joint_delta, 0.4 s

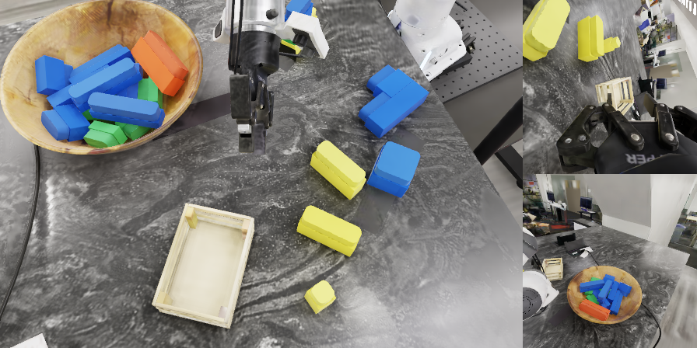R joints 33 -11 -25 -149 95 137 -30, 492 195 129, 41 79 -46, 45 26 85, 58. Camera 631 489 685, -21 -40 -89, -89 46 0

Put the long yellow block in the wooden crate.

R463402586474133541976499
